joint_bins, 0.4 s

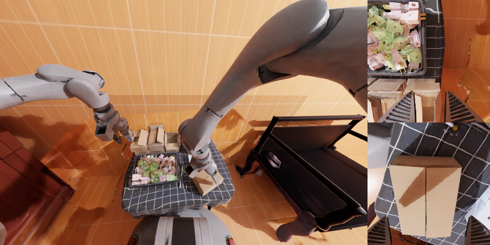R joints 72 3 -138 -123 74 -57 16, 384 -146 86, 22 -36 -91, 86 52 0, 118. L joints -36 84 80 -116 15 -49 -78, 471 329 227, 26 0 -97, -15 99 -4, 46. Base. Camera 39 22 650, 84 -2 -55, 0 -100 4

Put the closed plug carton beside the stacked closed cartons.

116 132 124 136 128 128 121 255 128 128 128 128 128 128 128 97 128 128 128
